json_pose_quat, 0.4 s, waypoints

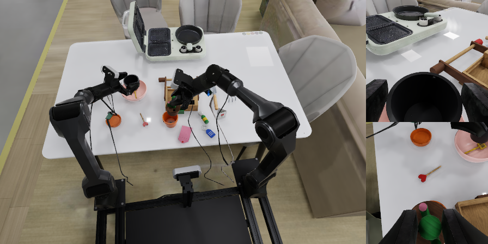R 307 9 208, 12 69 -71, 98 -21 -4, 21. L 491 211 133, 64 -70 -32, -74 -68 1, 74. Camera -188 3 885, 50 -3 -87, -7 -100 -1
{"right": {"position": [0.307, 0.009, 0.208], "rotation": [0.252, -0.726, -0.575, -0.281], "gripper": 0.021}, "left": {"position": [0.491, 0.211, 0.133], "rotation": [0.238, 0.745, -0.324, 0.532], "gripper": 0.074}}

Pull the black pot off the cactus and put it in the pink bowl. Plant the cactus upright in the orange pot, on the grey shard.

{"right": {"position": [0.315, 0.027, 0.178], "rotation": [0.226, -0.743, -0.570, -0.266], "gripper": 0.015}, "left": {"rotation": [0.237, 0.745, -0.324, 0.532], "gripper": 0.067}}
